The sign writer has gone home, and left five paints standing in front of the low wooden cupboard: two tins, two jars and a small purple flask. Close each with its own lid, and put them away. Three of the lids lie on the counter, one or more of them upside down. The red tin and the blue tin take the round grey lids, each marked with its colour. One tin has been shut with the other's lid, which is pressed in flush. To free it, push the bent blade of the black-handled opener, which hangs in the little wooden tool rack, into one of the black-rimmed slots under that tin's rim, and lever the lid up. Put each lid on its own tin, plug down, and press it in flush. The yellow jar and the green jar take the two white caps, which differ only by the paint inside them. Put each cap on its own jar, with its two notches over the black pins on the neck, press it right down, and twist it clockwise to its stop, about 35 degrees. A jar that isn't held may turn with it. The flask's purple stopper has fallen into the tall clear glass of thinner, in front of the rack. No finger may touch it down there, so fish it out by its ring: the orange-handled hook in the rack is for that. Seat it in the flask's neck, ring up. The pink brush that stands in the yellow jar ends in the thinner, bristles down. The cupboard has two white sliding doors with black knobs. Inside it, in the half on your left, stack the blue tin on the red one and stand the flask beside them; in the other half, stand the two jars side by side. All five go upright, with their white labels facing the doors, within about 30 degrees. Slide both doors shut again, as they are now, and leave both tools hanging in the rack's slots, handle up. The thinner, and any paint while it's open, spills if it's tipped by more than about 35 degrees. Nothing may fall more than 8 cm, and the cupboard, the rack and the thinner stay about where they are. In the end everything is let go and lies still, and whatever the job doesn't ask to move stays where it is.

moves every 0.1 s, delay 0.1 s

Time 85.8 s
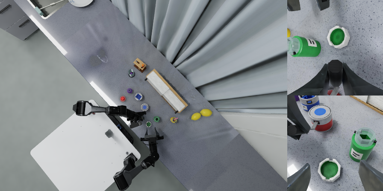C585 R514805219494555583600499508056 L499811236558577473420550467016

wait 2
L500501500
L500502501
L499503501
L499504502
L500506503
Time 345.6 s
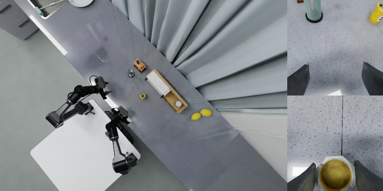C585 R464816252530585544576508435043 L437795296564574519545484412069

R506502509518492515490 L527498472476497492500
R505496508520493515490 L526497471476497493500
R505492507521493515490 L525497471475497494500
R505487505522494514490 L525496470475497495500
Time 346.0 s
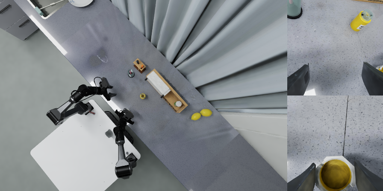C585 R468817253514578561577530443043 L446795289569572505547461421069

R505484504524495514490 L524495469475497495500
R507479502525497513490 L523494467474497496500
R508476501527498512490 L522493467474497497500
R510472498528499511490 L521493467474497497500
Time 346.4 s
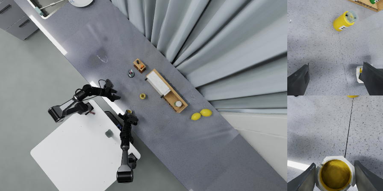C585 R472813252503564577574550455043 L454794281572569491549440436069

R511469496529500510490 L519492466474498498500
R513466492529501509490 L518491466474498499500
R515463490530502509490 L518490466474498499500
R516462486531503508490 L517490464473498500500
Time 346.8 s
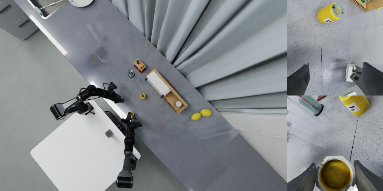C585 R477806248500543590570565469043 L461793274573564478551426456069

R517461483531504507490 L516489464473498501500
R518460479531505505490 L515488464473498501496
R520459476531507504490 L513487464474499501500
R515468484524506503490 L508489472481500501500
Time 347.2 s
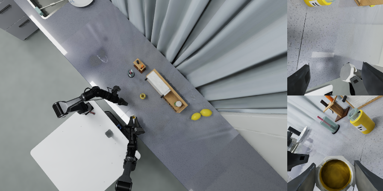C585 R482798241501518598567573486043 L467793265573559466555419479067

R516469481523507502490 L507488472481501501500
R519468476525508502490 L507487470479501502500
R517472479522507502490 L505487473482501501500
R511480490516504502490 L505486470480501502500
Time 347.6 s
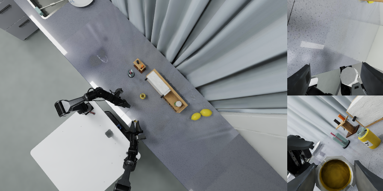C585 R485791233506499600566575497043 L471792260573555459558419495066

R507488498509502503490 L506485466477501503500
R506491501507502503490 L507484463474501504500
R506493501506502503490 L506483463474501505500
R506492501506502503490 L502483470480502503500
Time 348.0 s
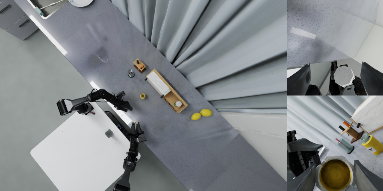C585 R486789232507494600566575500043 L475791253572550451562423513066

R506492501507502503490 L500483472482502503500
R506492501507502503490 L499483473483503502500
R506492501506502503490 L498483473483503502500
R506494501505502503490 L497483475485503502500
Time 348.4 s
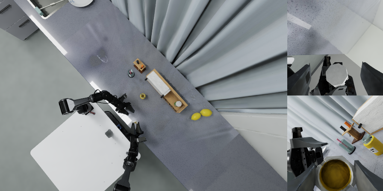C585 R486788232507492599566575502043 L478791248571546446565429525066

R505497501504502502490 L495483479488504500500
R503497501503501501490 L495484480488504501500
R501498500 L495484479487503501500
L495484477486503502500
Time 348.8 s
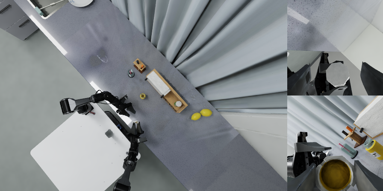C585 R487786232509488599564576503043 L479790246570544444567433532066

L495484477485502502500
L494484479487503501500
L492484482490504500500
L490485484492505499500
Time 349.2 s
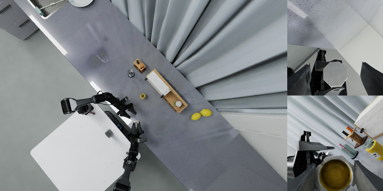C585 R487786232509488599564576504043 L481790243571542443568438539066

L490485485493505499500
L490484485494505498500
L490484485494505498500
L490486486495505498500
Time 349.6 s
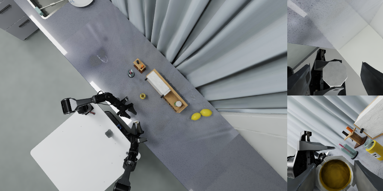C585 R487786232509488599565576504043 L481790243570541442568439540066

L491488489496504499500
L494492493498503499500
L496497496
hold
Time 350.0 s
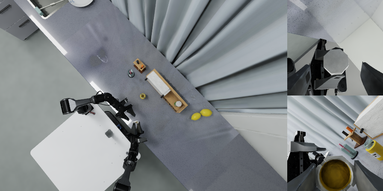C585 R487786232509488599565576504043 L479787240569538438569440540066

hold
hold
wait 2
L508504495
L514507491500500499500
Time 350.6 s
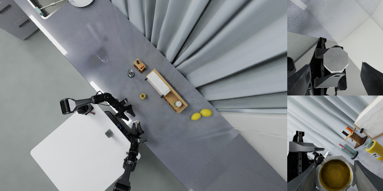C585 R487786232509488599565576504043 L479786239568537437569440540066

L518508490
L520508494501498498500
L515504498502498498500
L513503498502499498500
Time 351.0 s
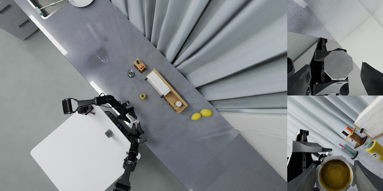C585 R487786232509488599565576504043 L482789235568536436569440540066

L512502498
L512503497
L511503497
L510503497
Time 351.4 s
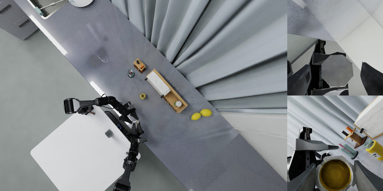C585 R487786232509488599565576504043 L485790233568536437569440540066

L507501498501500499500
L504499498500500499500
L503499500
L503499500
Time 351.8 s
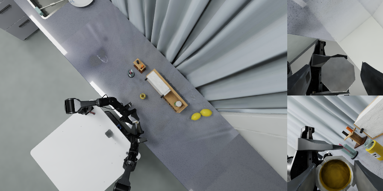C585 R487786232509488599565576503043 L486790232568536436569441541066

L503500501
L502500501
L502500502
L503500502
L502500502
